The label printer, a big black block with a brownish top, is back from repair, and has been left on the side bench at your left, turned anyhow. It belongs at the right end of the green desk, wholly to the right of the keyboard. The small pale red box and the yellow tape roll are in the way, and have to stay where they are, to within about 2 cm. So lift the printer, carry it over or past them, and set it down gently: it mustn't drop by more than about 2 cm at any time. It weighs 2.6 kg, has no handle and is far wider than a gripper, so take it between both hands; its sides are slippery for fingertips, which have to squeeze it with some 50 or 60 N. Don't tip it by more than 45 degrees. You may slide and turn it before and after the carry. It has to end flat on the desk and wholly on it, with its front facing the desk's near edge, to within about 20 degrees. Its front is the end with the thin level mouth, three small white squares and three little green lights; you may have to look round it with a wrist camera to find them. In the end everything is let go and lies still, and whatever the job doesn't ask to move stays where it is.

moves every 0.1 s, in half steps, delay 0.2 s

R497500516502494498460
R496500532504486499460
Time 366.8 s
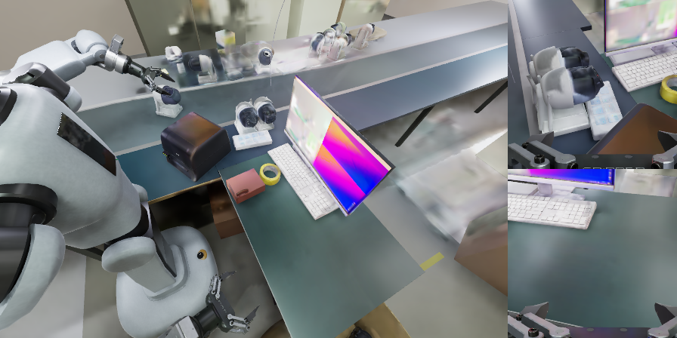C553 R496661268561559553564503423102e362621212 L410622451582557507507502400102e285590385

R491502553511480498460e528488463
R488500567515476497460e532490462
R479508571516476499460
R479504571516478499460
R483504562515480499467
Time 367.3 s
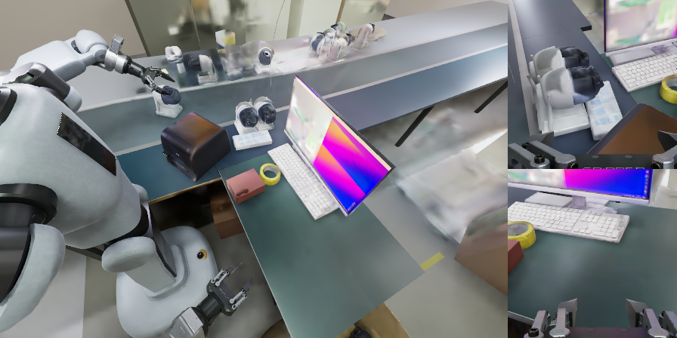C553 R493660279553552567575507434041e367621207 L410622451582557507507502400102e285590385

R483502562515480499480
R482502568516482499495e533514488
R481500572516482499500e535516491
R480504569515482499500
R479502571516482499500
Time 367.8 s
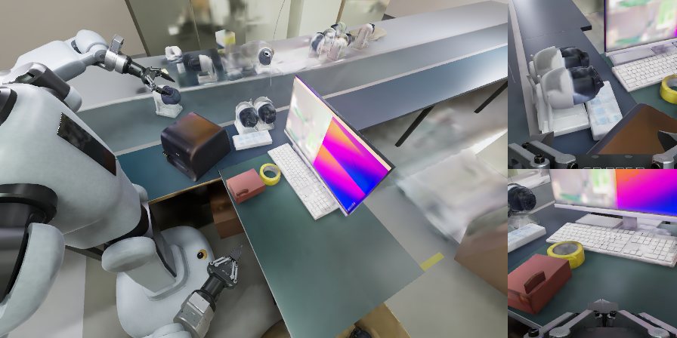C553 R489660296541541582586514450000e374624205 L410622451582557507507502400102e285590385

R479502573516482501500
R489502547510488500500
R489502547510488500500
R484504560512486500500
R481504572514484501500
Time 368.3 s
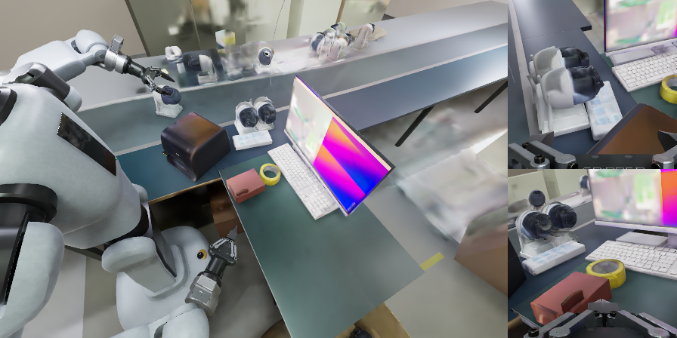C553 R484660313528529591592519466000e382631206 L410622451582557507507502400102e285590385

R488502549508490500500
R488504549508490500500
R483504562512486500500
R481504572512484500500
R489504547508492500500
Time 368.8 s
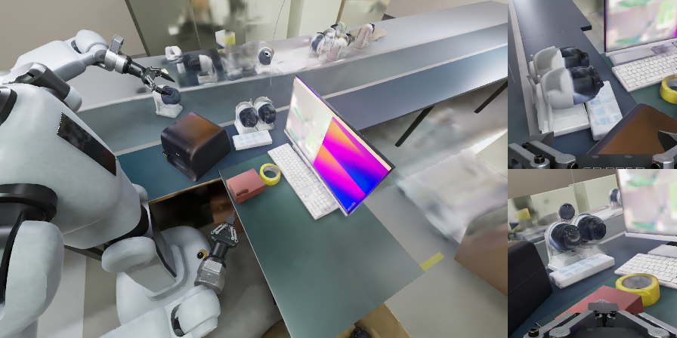C553 R480660326518521596595521477000e389637210 L410622451582557507507502400102e285590385

R488502549508492500500
R483506562508488500500
R481504574510484500500
R488504549506490499500
R490504549506492499500
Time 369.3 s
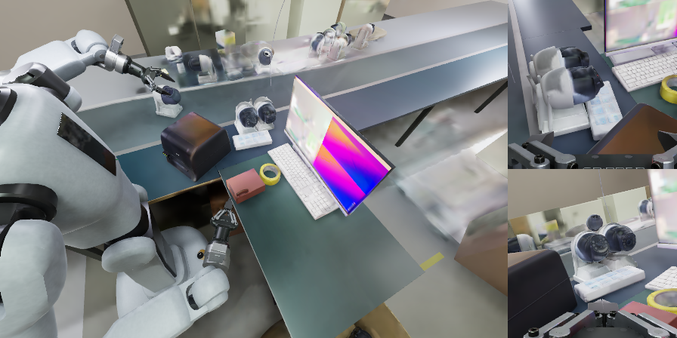C553 R476661340508513599597522489000e396644216 L410622451582557507507502400102e285590385

R485504562506488499500
R481504576508486500500
R490504549504492499500
R486506548504490499500
R482506560505488497500
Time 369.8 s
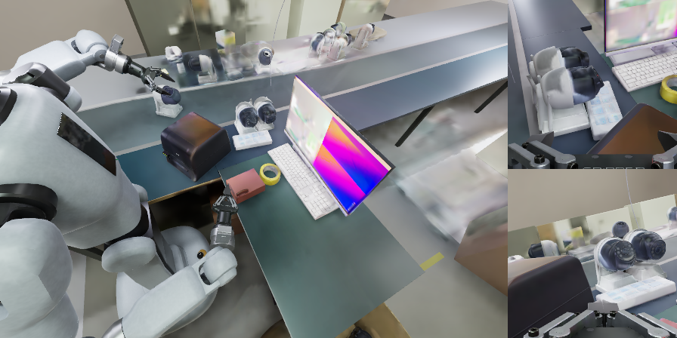C553 R472662355498507600598522500000e404650225 L410622451582557507507502400102e285590385

R479506573505486497500
R486506548502490498500
R486506548502490498500
R480510559503488496500e547510528
R475506574503486495500e556510534
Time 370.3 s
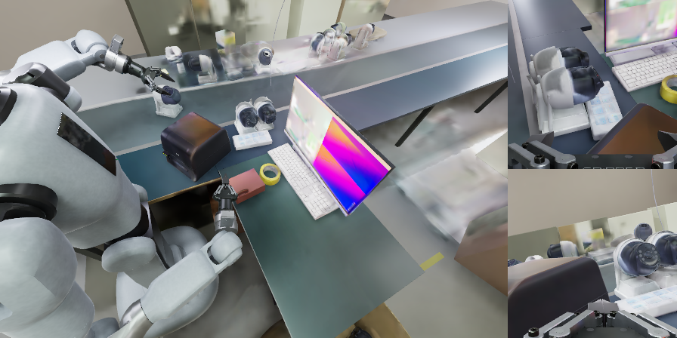C553 R468664369488505599597520511000e412654235 L410622451582557507507502400102e285590385

R484508548501490496500
R484510548501490496500
R480514559499486494500
R475510573502482492500e562504547
R486506548501490494500e553498523
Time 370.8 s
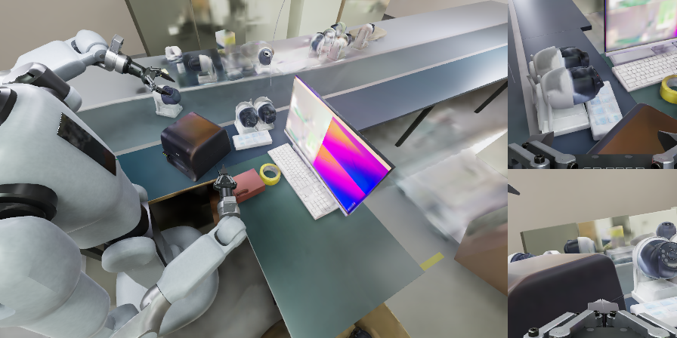C553 R463666382479504598597516520000e421656241 L410622451582557507507502400102e285590385

R483516545497488493500
R476520550498484491500
R479514555498484491500
R483514544497486493500e555490531
R485514534497488493500e557486522
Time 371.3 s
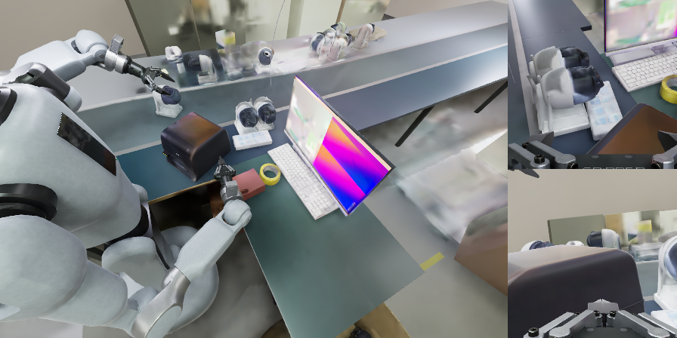C553 R458668395467506594594509532000e432656251 L410622451582557507507502400102e285590385

R487520524495488493500
R488518518497490493500
R491512516499492496500
R491510514498492498500e535488509
R494508511499494496500e538486504
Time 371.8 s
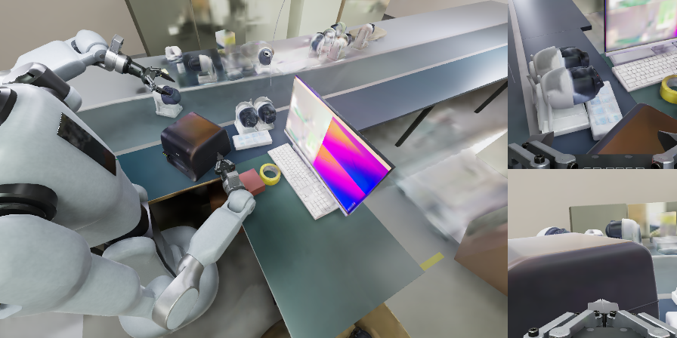C553 R455672402459510590591505541000e442654257 L410622451582557507507502400102e285590385

R496510507497496495500
R494510507496496497500
R494508509498494498500
R494506509e527488508
R499504506e523490498
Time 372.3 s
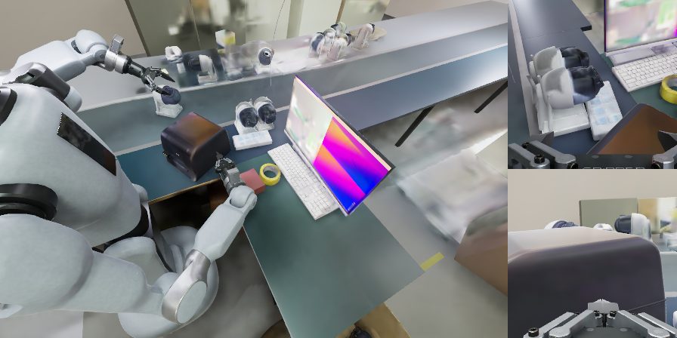C553 R453673404455512588589503545000e448652259 L410622451582557507507502400102e285590385

R500506498
hold
hold
hold
L502504502498502498500e501500504
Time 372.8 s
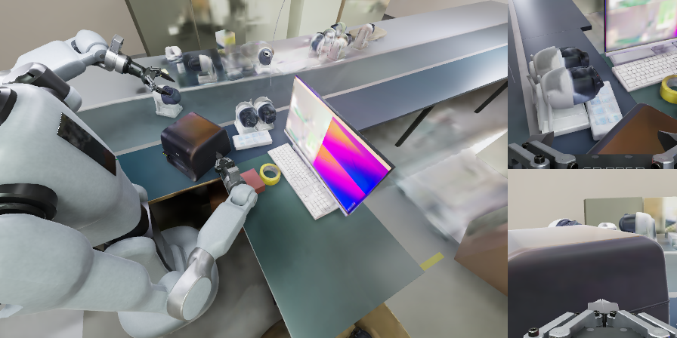C553 R453674405453512588588503547000e451650260 L410622451582557507507502400102e285590386

L502514509497506495500e504500513
L502530519495512493500e509500528
L496550528494518491500e514500542
L485574534491522492500e518498551
L471596535491522494500e521498555
L456610528494524499500e525496556
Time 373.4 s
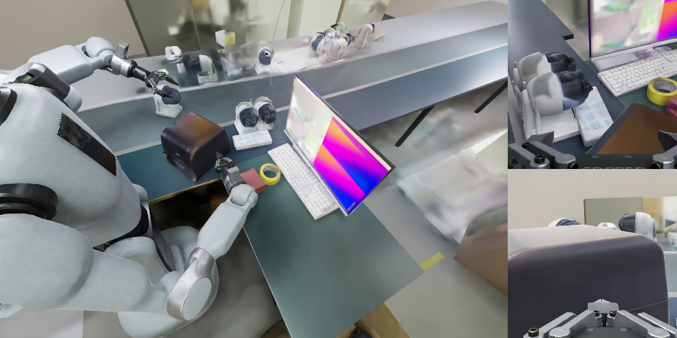C553 R453674405453512588588503547000e451650260 L410631454585551492492498400102e288589393

L439622520495526503500e527496557
L426622514499528506500e530494555
L417616508500526510500e527494548
L418600504500522512500e525494540
L430576502500516510500e518496530
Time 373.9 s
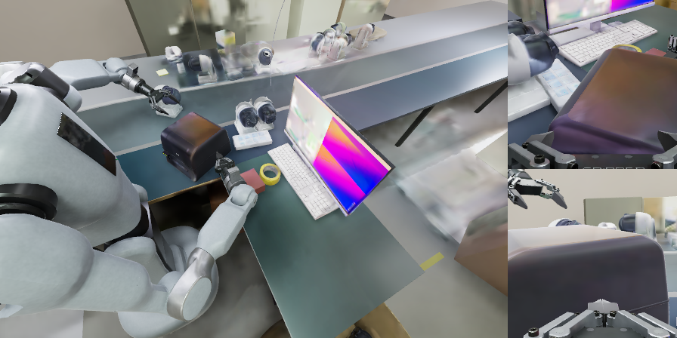C553 R453674405453512588588503547000e451650260 L398656457581552471469496405102e293588405

L453546503501510506500e511496516
L479520504e505498507
L495504503
hold
hold
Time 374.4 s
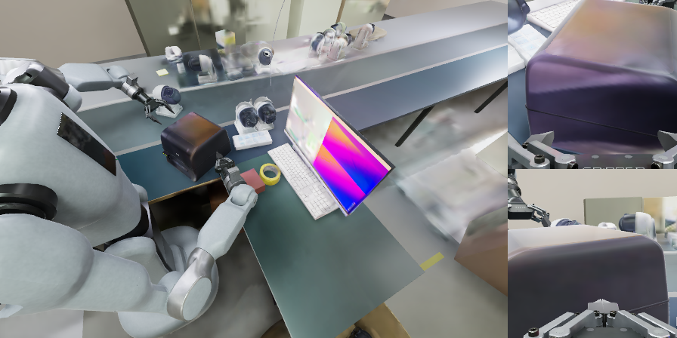C553 R453674405453512588588503547000e451650260 L386669457574556463459494409102e297587411

hold
R491496513500494498500 L522512484500506500460
R483494521501490496500 L540522471498512498460
R486492520501492496500 L536516475498510498460
R487494516501494496500e524488513 L526512481498506498460e518476530
R487496516501494496500e528484514 L526516481498508498460e520470533
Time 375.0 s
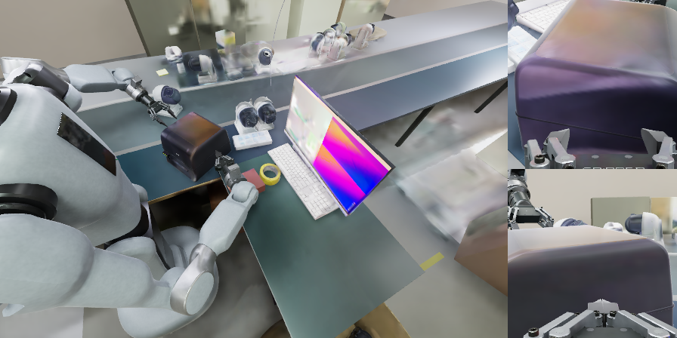C553 R451673407450513586587501550000e453649263 L391672454572555459455494411067e299588414

R487498514499492496500 L525518477498510500460
R490498510498494498500 L519514486498506500467
R492496509 L512508492500502500481
R487496505502496500500 L509500496500502498495e508482512
R483496503e516490501 L508494491e508478512
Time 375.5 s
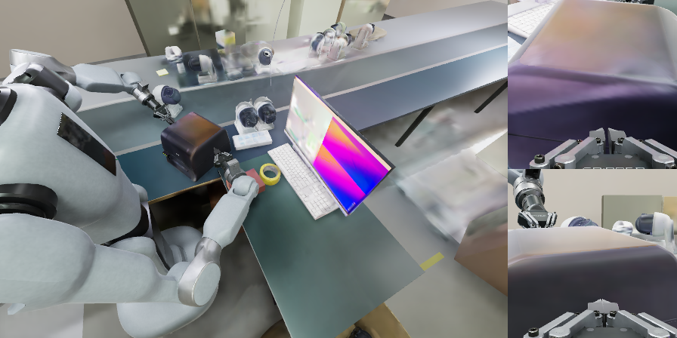C553 R449672410447514583584499554000e457647266 L396675450571554454449494414003e303585420

R483496505e521488498 L508496491
R486500499500496500500 L507494493498502498500
R485496501 L509494496
R484496501 L507494495
R481494502500496500500 L509494494
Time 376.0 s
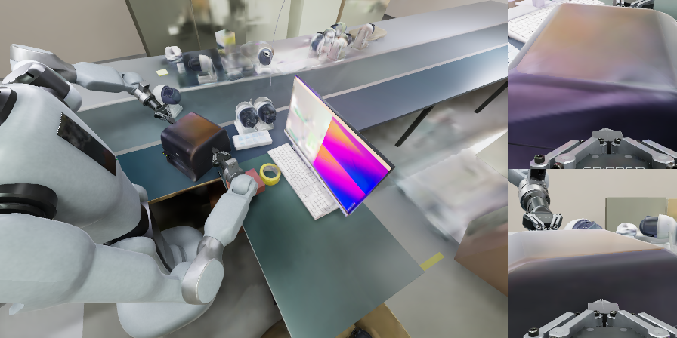C553 R447672411445513583583499555000e460645266 L398674448571553453448494415000e304582421

R479494504e514492503 L512492492498502498500e506486509
R479494504e512492502 L510492492e506486509
R479496502 L509494494
R479494502 L509494494
R481494502 L509492494
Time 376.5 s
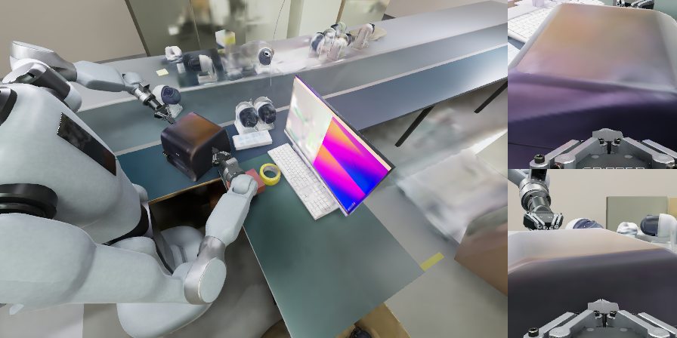C553 R447672411445514582583499555000e462644266 L398674448571553453448493415000e305581422

R481494504 L509492494
R479494504 L510494492
R479494502 L510494492
R481494502 L509492494
R481494504 L509492494
R479494504 L510494492
R479494502 L510494492
R481494502 L509492494
R481494504 L509492494
R454480507506490501500 L526480483499506494500
R429464510508486500500 L542466472498508491500
R431440510512484502500 L548450473496510487500
R433416511518482504500 L553434472498510481500
R437408510519482506500 L557426473498510479500
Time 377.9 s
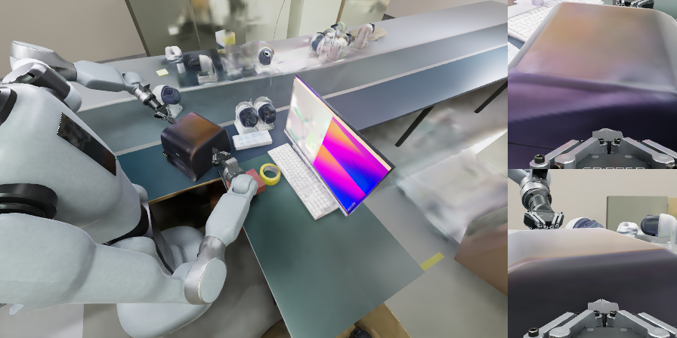C553 R447672411445514582583499556000e462644266 L398674448570553453448493415000e305580422

R445404511519484506500e516488513 L562422476498508477500e503490505
R450408504517486506500e519486508 L560424463496512479500e507486507
R449416498516484503500 L558428457496514481500
R453416490515484505500 L562424455498516479500
R458410487515486505500 L566418454498516477500
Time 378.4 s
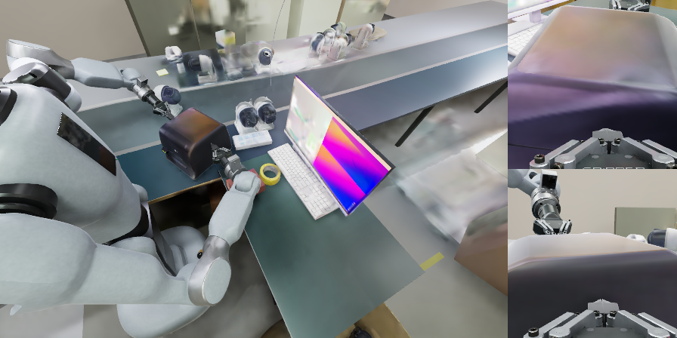C553 R447664409442510581581498559000e466641265 L399667447571549450445495416000e304579422

R467406481515488505500 L574414448498516477500
R472404476515488505500 L577412442497516477500e508488510
R480404467515488505500 L585410434495516476500e513486515
R488406461515488505500 L584416427495518476500
R494414458513490505500 L588422420491518476500
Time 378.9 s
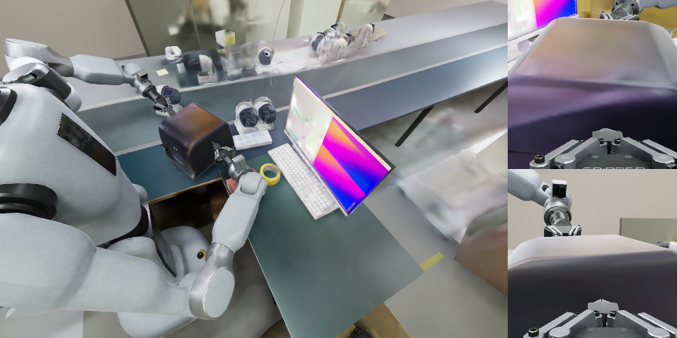C553 R452652400439506579579498561000e469639258 L407655442571542444439499421000e304578422

R496422458513492505500 L586428417488516477500
R491430465512492502500 L579436424490512480500
R491438464510494502500 L577444422487510481500
R495444456510496502500 L580446416486510481500
R500446451510496502500 L583448411486512481500
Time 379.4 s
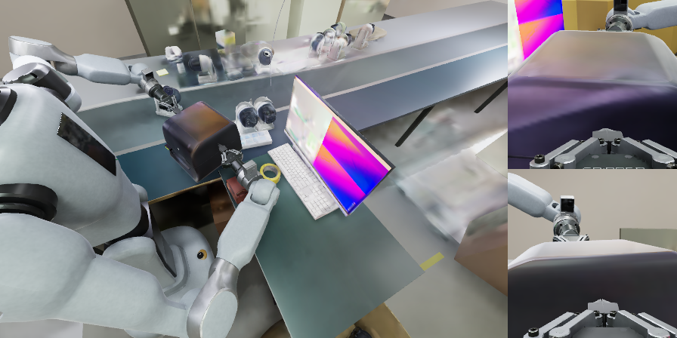C553 R461644389439503580580498561000e471636249 L418647433572533438435501424000e307577425

R488452471510494502500 L564452425489510484500
R487456473510494502500 L564458425492512488500
R491458465508494502500 L571458421492512488500
R505462454506498501500 L582456406490514488500
R493460474508498502500e489502482 L561456419490512488500
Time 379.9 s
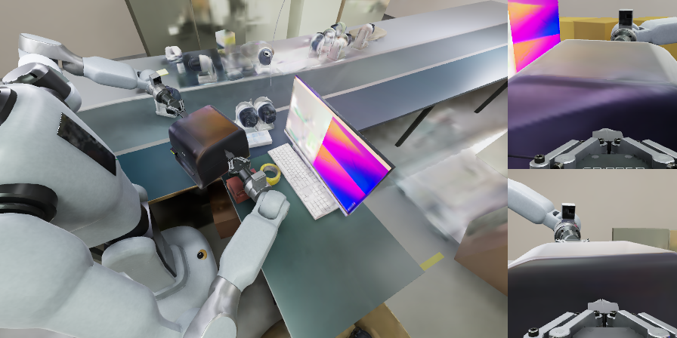C553 R470642377442504581581498558000e471633238 L429645423572525435433499426000e312577429

R489464473508496502500e489504484 L557458418494514491500
R490464467508496500500 L566458417494514491500
R504466458508498500500 L578456406494516491500
R495462476510496500500 L558456416494514491500
R492464478508496502500 L556456415496514491500
